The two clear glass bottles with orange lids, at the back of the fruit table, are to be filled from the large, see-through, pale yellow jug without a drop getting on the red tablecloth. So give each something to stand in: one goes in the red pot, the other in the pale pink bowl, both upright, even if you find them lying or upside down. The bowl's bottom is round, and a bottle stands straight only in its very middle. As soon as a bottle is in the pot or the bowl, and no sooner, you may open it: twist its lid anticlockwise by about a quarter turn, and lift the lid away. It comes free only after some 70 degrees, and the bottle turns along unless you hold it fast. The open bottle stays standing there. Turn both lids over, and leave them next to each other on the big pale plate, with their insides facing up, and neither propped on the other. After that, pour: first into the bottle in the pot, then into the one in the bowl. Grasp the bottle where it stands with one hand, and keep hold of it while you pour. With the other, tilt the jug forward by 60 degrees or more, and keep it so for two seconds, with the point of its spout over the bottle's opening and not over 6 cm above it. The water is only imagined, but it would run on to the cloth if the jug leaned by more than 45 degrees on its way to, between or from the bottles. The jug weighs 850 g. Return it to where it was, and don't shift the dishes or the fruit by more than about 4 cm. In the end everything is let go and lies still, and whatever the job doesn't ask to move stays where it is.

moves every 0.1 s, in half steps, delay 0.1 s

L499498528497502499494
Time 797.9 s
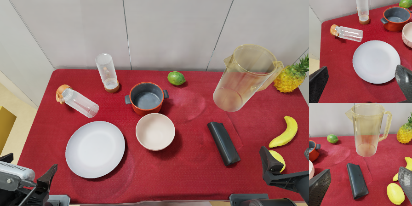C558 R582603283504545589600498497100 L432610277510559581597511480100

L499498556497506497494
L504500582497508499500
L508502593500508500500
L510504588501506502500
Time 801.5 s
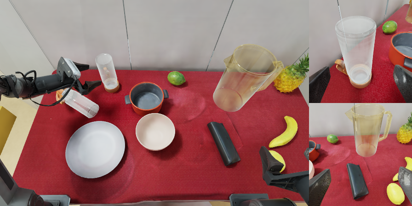C558 R582603283504545589600498497100 L444640370573536558562502421094

L493506509502506493500
L493508509501506491500
L495506508500506494500
L498502505500504494500
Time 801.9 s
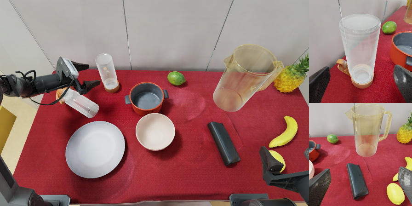C558 R582603283504545589600498497100 L443641372575534556559501420094

hold
hold
hold
hold
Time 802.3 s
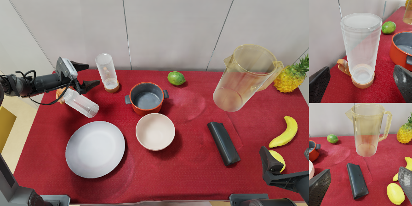C558 R582603283504545589600498497100 L443642372576533555558501419094

hold
hold
hold
hold
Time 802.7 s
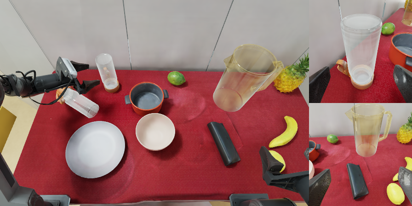C558 R582603283504545589600498497100 L443641372577532555558500419094

L512506510
L526510518
L540516528
L552520537
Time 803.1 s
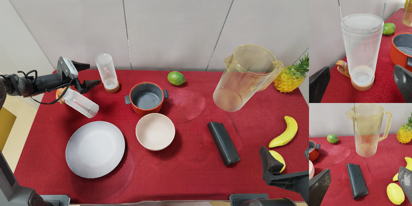C558 R582603283504545589600498497100 L444642373577532555558500418094

L552524539
L550524539
L539520533498498501500
L531514527
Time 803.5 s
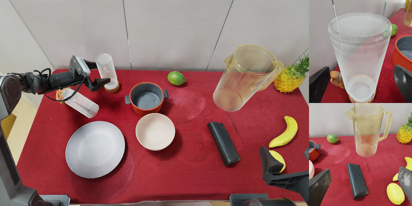C558 R582603283504545589600498497100 L453646378578532554557500418094

L519510518
L512506515
L506504511
L503504508
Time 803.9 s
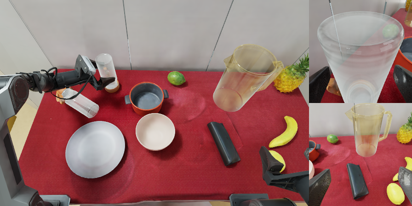C558 R582603283504545589600498497100 L456647381578532553556499417094

L500504506499496503460
L500502506499496503460
L501502504499498503471
L501500502500498500488
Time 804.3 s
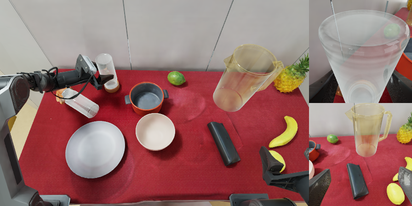C558 R582603283504545589600498497100 L456647381578532554557499418065

L501500502500498500488
L501500502501500502488
L500492500
L500482500
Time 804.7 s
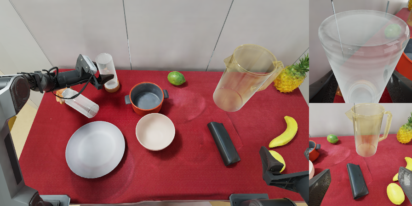C558 R582603283504545589600498497100 L456647382577532555558499419065

L500470500
L500456500
L499454498
L502452499505502496490
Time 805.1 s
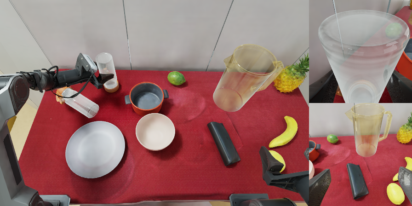C558 R582603283504545589600498497100 L456647382576535555559498419065

L504456499507504495490
L504462499507504495490
L504466499507504495490
L503466497508504497490
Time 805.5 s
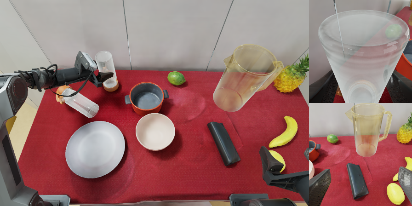C558 R582603283504545589600498497100 L456645382576535555559498420065

L503466497508504497490
L503466497508504497490
L504472499505504496490
L505482496503504497490
L503490497
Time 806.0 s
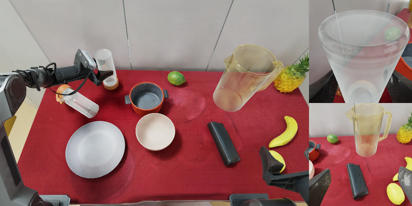C558 R582603283504545589600498497100 L457642382577534555558499419065

L502494499
hold
hold
hold
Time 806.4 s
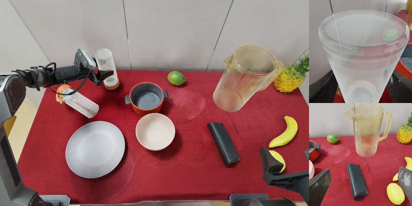C558 R582603283504545589600498497100 L457641381577533554557499418065

L512492509499490496490
L523484517498480494490
L534476524495468491490
L542476527490460491490
L539476524488456490490
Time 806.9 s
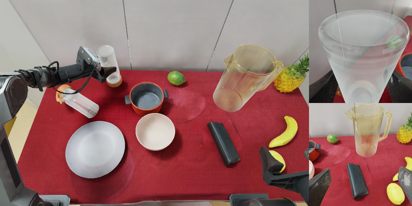C558 R582603283504545589600498497100 L461638384573531561565495425065

L531476521485454488490
L521476516485454488490
L514476514485454488490
L510474509484456486490
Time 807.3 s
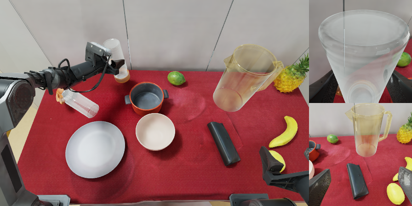C558 R582603283504545589600498497100 L467633387559531575581485443065

L506472506482456485490
L506474500479458484490
L504476494479460482490
L505478492478464480490
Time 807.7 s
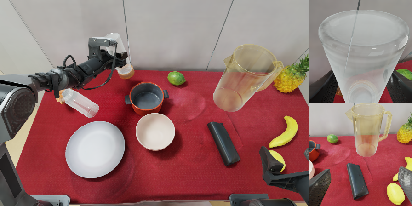C558 R582603283504545589600498497100 L469627388542534584590473466065

L505480492477466478490
L507480491474470475490
L512476491475474473490
L514474493475478473490
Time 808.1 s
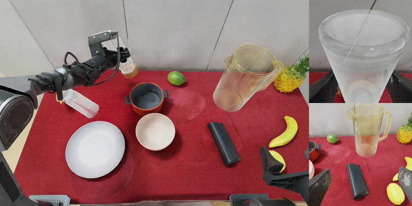C558 R582603283504545589600498497100 L470624386530541586590458488065

L517474494476480470490
L519480493474482469490
L521484493474484469490
R488496526501494502490 L524486491473488467490
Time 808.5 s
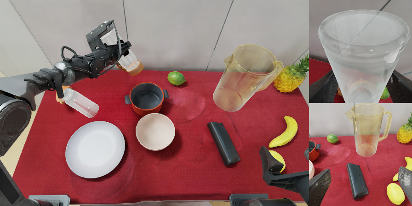C558 R582603283504545589600498497100 L472621385527547584581442507065

R478494551501486504490 L528486490473490465490
R464492572504482505494 L526488490473494467490
R455492582505480507500 L526492490476498470490
R460494576506482504500 L523494492481500477490
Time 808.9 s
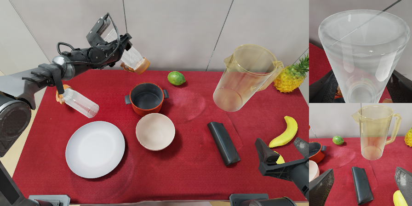C558 R578603290497545589600500504091 L476619384531554578567429522065

R453494575506482506500 L519496495482500479490
R447496572507482508500 L518498496482500479490
R449496572507484508500 L516502496479500478490
R442494570508482510500 L518508496479502476490
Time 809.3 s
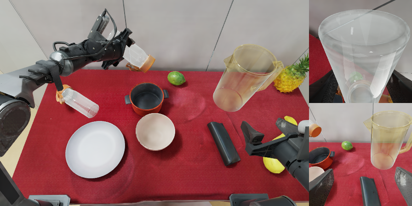C558 R571602301486542590599504513091 L479617383537556574557423530065

R438492569510482509500 L519512495476502475490
R439492567510484509500 L519514493479504476490
R438492563511486513500 L521512493479504476490
R434492564510486516500 L521510493479506476490
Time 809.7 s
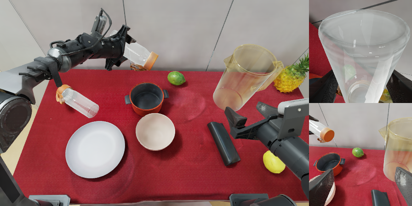C558 R562601312475537589597509523091 L481617383544558569544420539065

R436492559509486514500 L521508493479506478490
R436490559512486515500 L520508491479508476490
R433484561512486517500 L520508491478506474490
R434480558513486519500 L520508491480506473490
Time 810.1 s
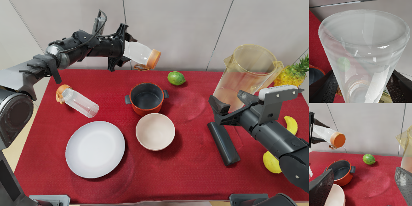C558 R552602322466532588594516530091 L483617382552558563534419547065

R432476559515484518500 L520506491480508473490
R430476559516484520500 L520504491479510471490
R431478557515484518500 L519502489480510473490
R431478557516484520500 L517502488482510473490
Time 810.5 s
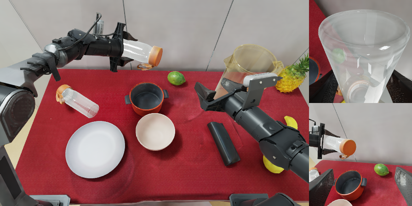C558 R542600331458523587590524537091 L485617382560556558521420556065

R429478557516482520500 L519500487481510471490
R432478554516482520500 L519498487481510471490
R431480557516482520500 L517496488480512469490
R430484559518482519500 L516494486480512467490
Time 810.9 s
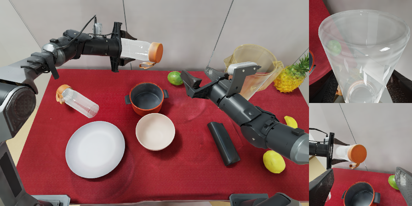C558 R532599341449513585584531545091 L485617382567552553510422562065

R437486550515484518500 L514494486482512468490
R437490550517482517500 L512490485481512466490
R436494553517480517500 L510488486483512466490
R441496549516482515500 L510488486484512468490
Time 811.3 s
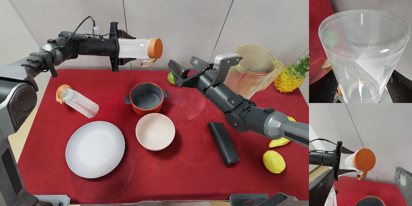C558 R522598351442502581576535554091 L485616382575545548499428569065

R449500542516484514500 L508486487487512471490
R458502536513486512500 L508486487489512474490
R464502530513488512500 L508488487489512476490
R471502525510490509500 L508488487492510477490
